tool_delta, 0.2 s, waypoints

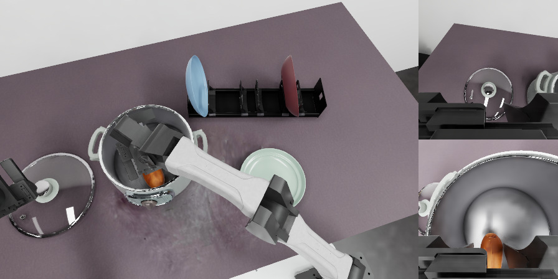R -171 698 230, -38 88 28, 85 21 49, 71. L -449 605 134, -33 73 59, 87 0 49, 74. Camera 776, 0 91 42, 100 0 0

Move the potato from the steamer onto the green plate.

R489507507496495498501 L500500500500500500499
